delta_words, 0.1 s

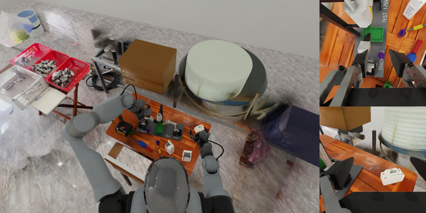R 238 1194 645, -12 26 96, 99 -1 12, 98. L -104 1142 684, 40 91 6, -14 12 -98, 41. Camera 1338, -2 82 57, 100 2 0

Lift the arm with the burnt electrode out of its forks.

L left 1 up 2 away 11 tipnear 1 cw 1 open 1
